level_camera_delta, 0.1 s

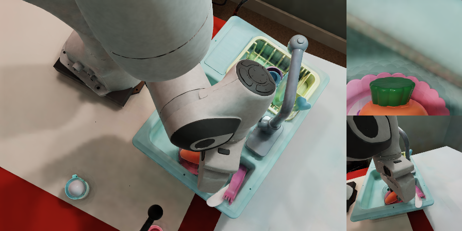R 65 739 130, -21 95 -25, -11 -28 -95, 49. Camera 828, 0 96 28, 100 0 0

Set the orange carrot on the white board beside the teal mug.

R499508503502500500499
